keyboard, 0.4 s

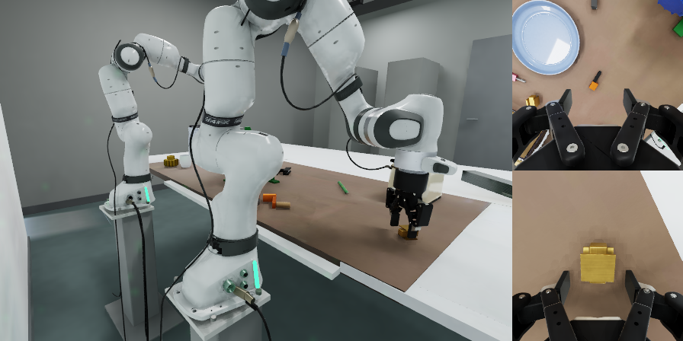R 393 305 651, -1 100 2, 12 2 -99, 68. L -163 63 1490, 1 100 1, -27 1 -96, 67. Camera 327, 0 22 98, 100 0 0

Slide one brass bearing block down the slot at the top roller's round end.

R> a1 f1
